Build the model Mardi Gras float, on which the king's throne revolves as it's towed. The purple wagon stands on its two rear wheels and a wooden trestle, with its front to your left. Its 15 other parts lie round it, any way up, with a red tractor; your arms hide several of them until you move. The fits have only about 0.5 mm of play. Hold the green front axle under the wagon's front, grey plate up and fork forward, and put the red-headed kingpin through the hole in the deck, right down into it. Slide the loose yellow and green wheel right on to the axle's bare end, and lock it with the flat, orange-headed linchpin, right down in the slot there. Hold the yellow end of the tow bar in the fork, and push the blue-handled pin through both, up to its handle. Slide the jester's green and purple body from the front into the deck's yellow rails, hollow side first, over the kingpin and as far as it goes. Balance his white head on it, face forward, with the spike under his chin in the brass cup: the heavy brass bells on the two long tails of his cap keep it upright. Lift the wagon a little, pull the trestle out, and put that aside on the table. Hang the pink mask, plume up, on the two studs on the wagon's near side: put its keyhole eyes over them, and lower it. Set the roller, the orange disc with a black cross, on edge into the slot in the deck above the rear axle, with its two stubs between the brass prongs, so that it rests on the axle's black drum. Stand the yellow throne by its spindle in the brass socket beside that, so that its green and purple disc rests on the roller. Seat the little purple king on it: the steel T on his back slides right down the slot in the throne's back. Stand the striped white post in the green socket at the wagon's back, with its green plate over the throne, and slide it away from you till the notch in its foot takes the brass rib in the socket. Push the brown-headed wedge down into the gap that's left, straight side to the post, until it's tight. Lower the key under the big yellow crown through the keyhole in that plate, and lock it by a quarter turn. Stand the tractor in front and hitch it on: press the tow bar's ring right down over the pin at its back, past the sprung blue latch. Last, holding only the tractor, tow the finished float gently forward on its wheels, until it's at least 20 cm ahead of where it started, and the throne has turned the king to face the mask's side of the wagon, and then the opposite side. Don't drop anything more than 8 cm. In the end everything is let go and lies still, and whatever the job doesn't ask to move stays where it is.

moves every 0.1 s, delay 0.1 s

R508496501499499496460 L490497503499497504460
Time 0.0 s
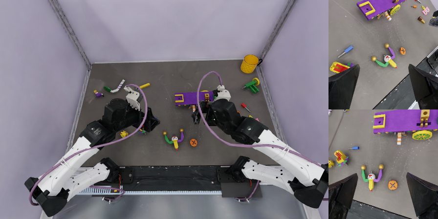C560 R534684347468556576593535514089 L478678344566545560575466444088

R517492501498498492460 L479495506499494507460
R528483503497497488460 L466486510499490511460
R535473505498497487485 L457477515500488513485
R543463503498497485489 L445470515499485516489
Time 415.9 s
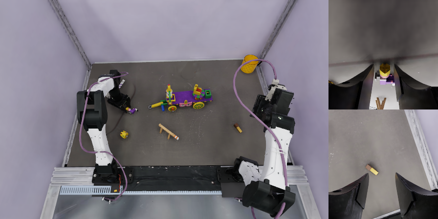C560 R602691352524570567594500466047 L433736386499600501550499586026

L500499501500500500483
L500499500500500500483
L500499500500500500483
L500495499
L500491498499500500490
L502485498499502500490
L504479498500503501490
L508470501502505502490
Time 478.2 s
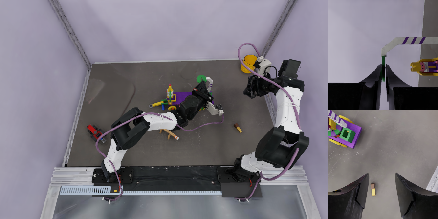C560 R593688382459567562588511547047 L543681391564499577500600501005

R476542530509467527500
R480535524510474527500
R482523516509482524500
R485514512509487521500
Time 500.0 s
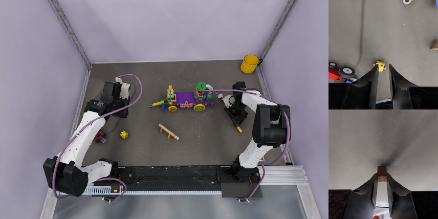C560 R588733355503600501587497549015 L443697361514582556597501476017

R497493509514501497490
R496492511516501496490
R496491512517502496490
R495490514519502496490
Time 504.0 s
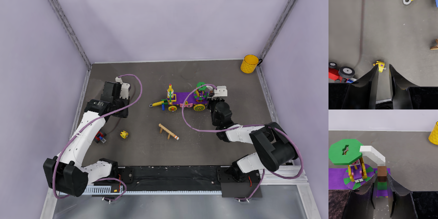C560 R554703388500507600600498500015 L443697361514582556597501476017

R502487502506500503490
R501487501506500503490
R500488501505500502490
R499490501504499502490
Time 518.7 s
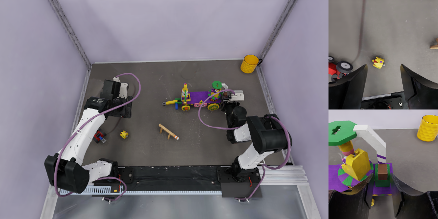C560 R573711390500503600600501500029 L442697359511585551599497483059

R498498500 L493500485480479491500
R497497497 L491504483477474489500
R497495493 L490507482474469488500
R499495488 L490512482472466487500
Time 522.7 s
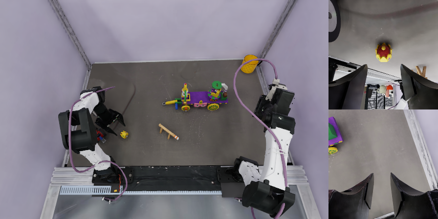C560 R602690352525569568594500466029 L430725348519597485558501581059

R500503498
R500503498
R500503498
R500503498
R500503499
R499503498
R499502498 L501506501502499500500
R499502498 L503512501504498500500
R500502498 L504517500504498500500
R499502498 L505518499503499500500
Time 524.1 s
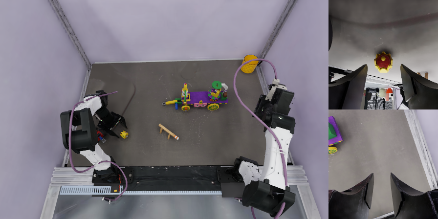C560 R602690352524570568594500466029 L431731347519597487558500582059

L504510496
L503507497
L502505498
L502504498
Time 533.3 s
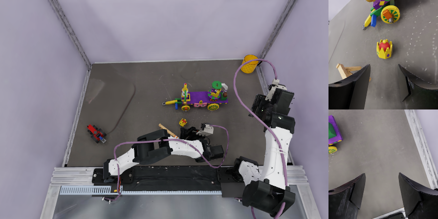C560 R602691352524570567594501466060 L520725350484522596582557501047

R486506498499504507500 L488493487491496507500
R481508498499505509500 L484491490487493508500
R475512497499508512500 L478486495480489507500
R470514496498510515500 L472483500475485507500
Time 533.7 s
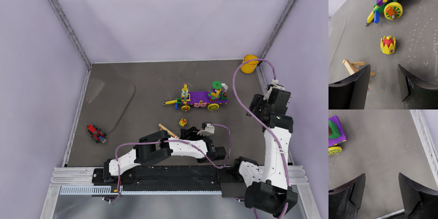C560 R598692353522571567593506463060 L519721347481528594581558499047

R460516497498514518500 L465480507469483504500
R454517498498517521500 L461477512465483502500
R441521500498519524500 L459470516461487495500
R434524502497521526500 L461460517459491488500
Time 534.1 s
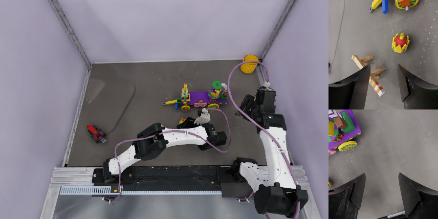C560 R585696354515575565588520457060 L512717351466551579582558498047

R427526503495522525500 L459451521463498479500
R425525505495522524500 L458447525467503473500
R424523506496522521500 L454453524476509472500
R425522508497523520500 L453462522484512473500
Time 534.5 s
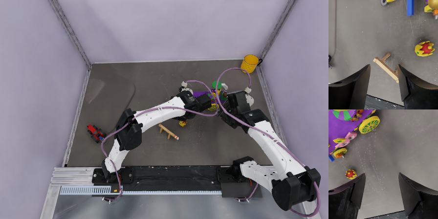C560 R563704354504581558579533449060 L500704360470576557591541493047

R424521508499522517500 L455475515492515477500
R424520508499521516500 L458481512497516479500
R430515508501518513500 L462487508501516482500
R436509509502515511500 L464489506504514484500
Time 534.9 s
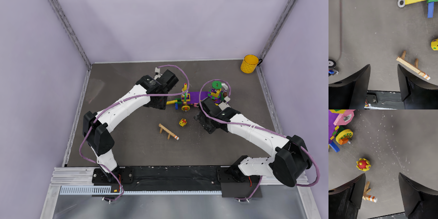C560 R535716351499587550566538435060 L477693367493588548598516486047

R449505511504511508500 L466493504506513487500
R460504509504508506500 L468497502507512489500
R478505510503505503500 L473500500507511491500
R490506512503503501500 L475502499507509492500
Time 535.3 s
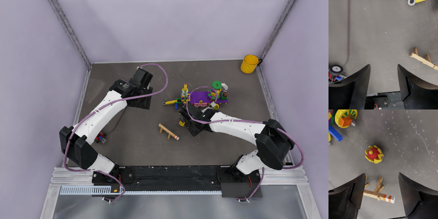C560 R520721352497587549559541430060 L464691367504587550598507481047

R498502511502502499500 L479504499506508493500
R501499508502502498500 L481505498505508495500
R503497505502502498500 L484506498505507496500
R503496505502502498500 L486507498505507496500
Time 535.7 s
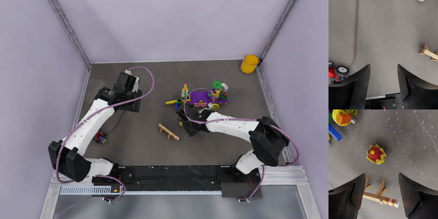C560 R517724353497587549558542430060 L452692364509584553598503479047

R503496505 L488508498504506496500
R503496505 L490508498504505497500
R503496505 L493507499504505497500
R502496504 L494508498503504497500
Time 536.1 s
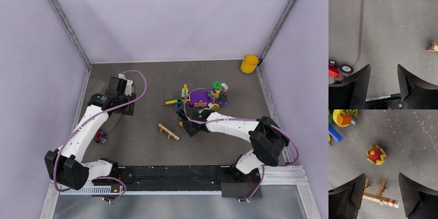C560 R517724353497587550558542430060 L446694362510584554598502478047

R502497503 L495507499503503497500
R502498501 L495507499503503498500
R503500499 L499505501503503498500
R503501498 L502503503503504498500
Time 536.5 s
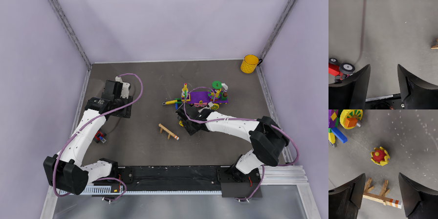C560 R517722354498586551557543430060 L443696360510583554598502479047

R502501498 L504501505503503497500
L505501505503503497500
L505501505503503497500
L505502504503503498500
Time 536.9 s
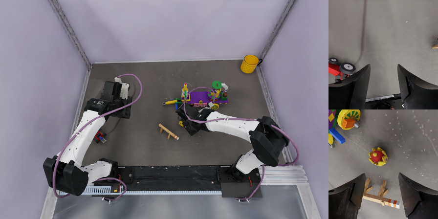C560 R518723354499586551557542430060 L442697360511583554598502478047

L504501504502503498500
L503500503502502499500
L502499502
hold
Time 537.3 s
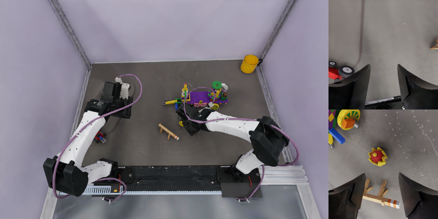C560 R518723354499586551557542430060 L443697360513582556597500476047

hold
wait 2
R498500500500496500500
R497500501501493500500
R497500501502490500500
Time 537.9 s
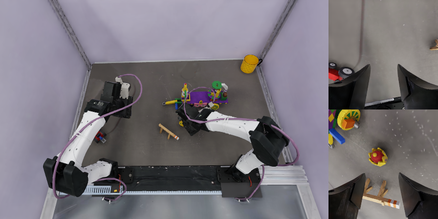C560 R518723354499586551557542430060 L444697361514581556597500476047

R495499500503487500500
R495499499504483499500
R495499497505480499500
R496496498507476499500
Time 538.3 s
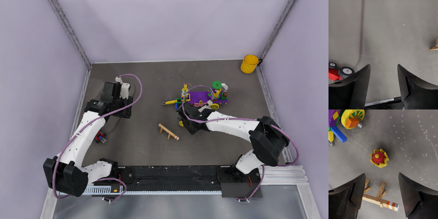C560 R518723355497585552564542436060 L444697361514581556597500476047

R496493498510473499500
R496492499511472498500
R496492500512472498500
R495493502511476499500
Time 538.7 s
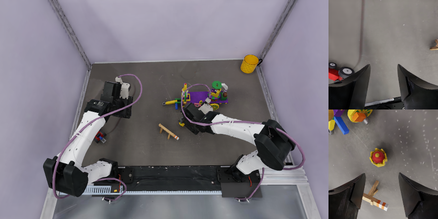C560 R519723354489582556577543452060 L444697361514581556597500476047

R496495503510480500500
R495500503506487500500
R495504503503492501500
R495504502502494501500
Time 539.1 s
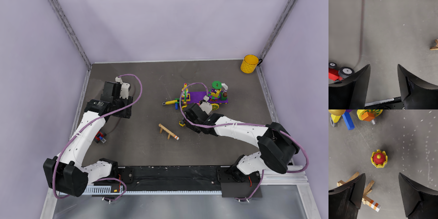C560 R520723355483579559584544466060 L444697361514581556597500476047

R495505500501495501500
R496505498500495501500
R496505497500496501500
R496505497500496501500
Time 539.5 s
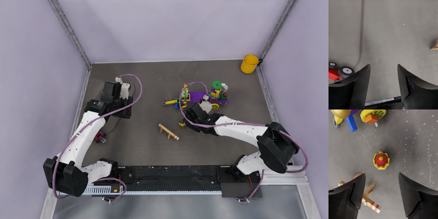C560 R520722356482578560584544468060 L444697360514582556597500476047

R496505497500496501500
R496504497500496501500
R497502498
R497500500
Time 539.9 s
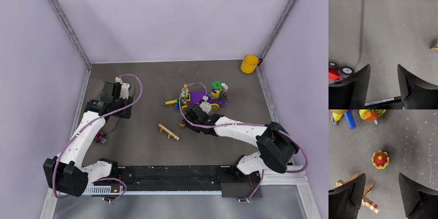C560 R520724355480578560584545470060 L444697360514582556597500476047

hold
hold
hold
hold
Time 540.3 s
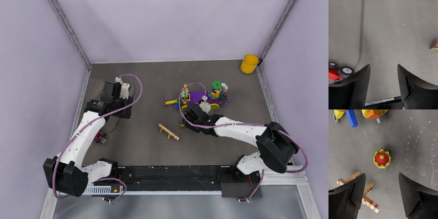C560 R519724355479578559584545471060 L444697360514582556597500476047

hold
R498502506
R494503511502500501500
R493506515
R491505517503500503500
R491505517503500503500
R492506516502500503500
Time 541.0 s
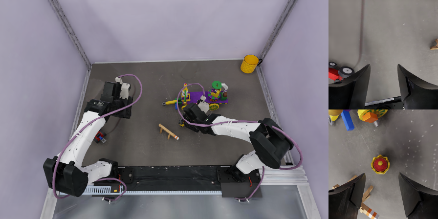C560 R518728358480578559585544471060 L444697360514582556597500476047

R494507512501500501500
R496507510500500500500
R497502508
R496497507
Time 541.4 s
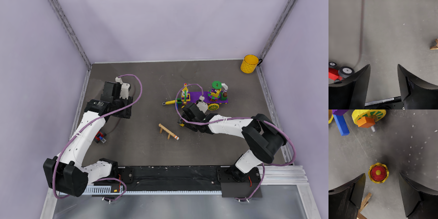C560 R518732360480579558585543470060 L444697360514582556597500476047

R497495506
R497495505
R497495505
R497495505
R497495505
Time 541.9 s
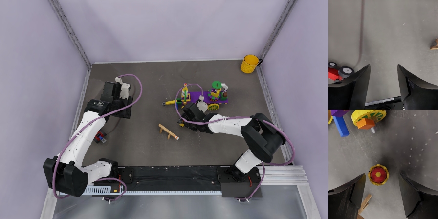C560 R518732361480579558585543470060 L444697360514582556597500476047

R497495504
R498496502
R499498501
hold
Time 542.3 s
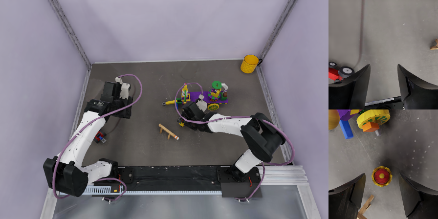C560 R517731362480578559585544471060 L444697360514582556597500476047

hold
R500500500500500500460
R500500500500500500460
R500500500500500500460
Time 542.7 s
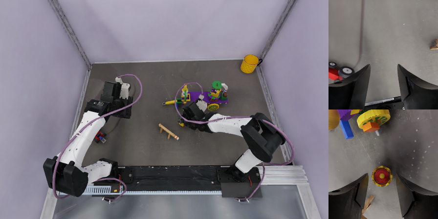C560 R517731362480578559585544471049 L444697360514582556597500476047

R500500499500500500467
R501501499500500500467
R502501498499500499467
R503498497
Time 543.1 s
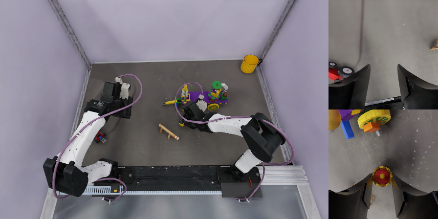C560 R517731362479578559585545471033 L444697360514582556597500476047

R504495496498500498490
R506490496498501497490
R507484496498501497490
R511476498499502495490
R515470499499503494490
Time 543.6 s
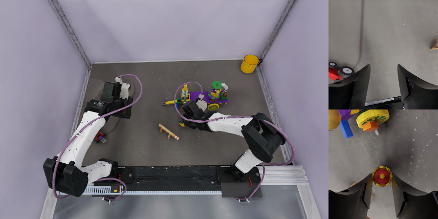C560 R517730361481580557586542470033 L444697360514582556597500476047

R522459502500505491490
R529453503501507489490
R537442506502510485490
R543433507503512483490
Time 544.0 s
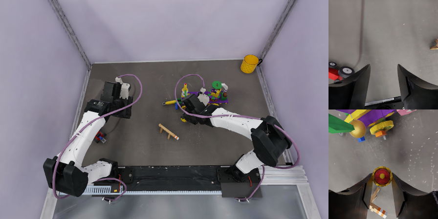C560 R520718364486580559586539467033 L444697360514582556597500476047

R547427511503513481490
R551426511504514480490
R557430512504515478490
R560435513504517475490
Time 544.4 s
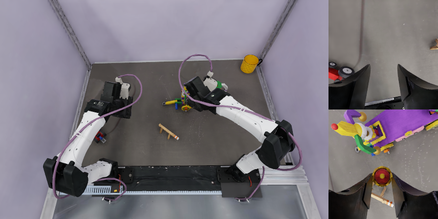C560 R525696370497577564585535462033 L444697360514582556597500476047

R564445521505519472490
R566453528505522469490
R570471536506524467490
R571482542507526466490
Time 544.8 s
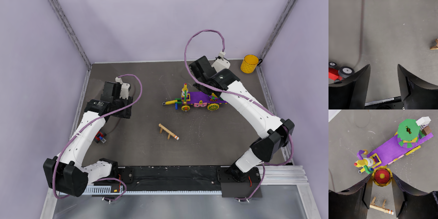C560 R540672382523567570582525449033 L444697360514582556597500476047

R563505537506523470490
R552519532504520475490
R535526520503513482490
R523528512502509487490
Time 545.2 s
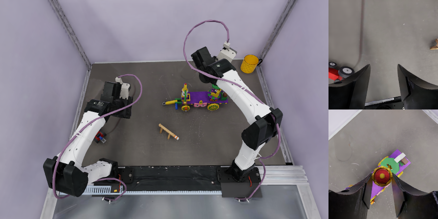C560 R556674394551556565574509434033 L444697360514582556597500476047

R514525503500505491490
R510519499499504493490
R509511498500503494490
R509507498500503494490
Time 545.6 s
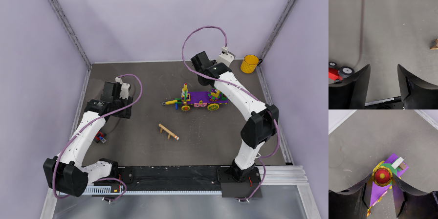C560 R558681396556554563572505431033 L443697360514582556597500476047

R509505498500503494490
R509503497500503494490
R509503497500503494490
R510503497500503494490
